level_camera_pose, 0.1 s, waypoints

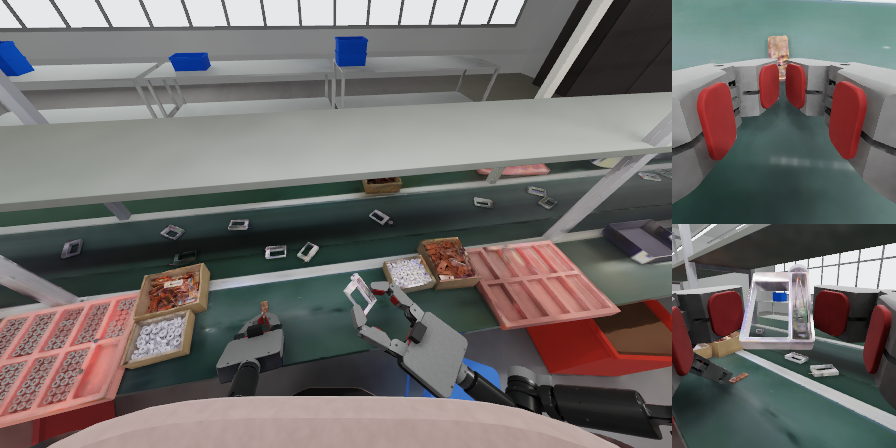R 71 557 267, -78 -16 60, 61 2 80, 33. L -235 784 292, -18 71 68, 97 3 22, 16. Base. Camera 813, 1 73 68, 100 -1 0
R518639317422484560561502580033 L441696323482571568597503522016 B500500500

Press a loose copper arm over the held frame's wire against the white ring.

R518639317422485561561503579024 L441696323482571568597503523016
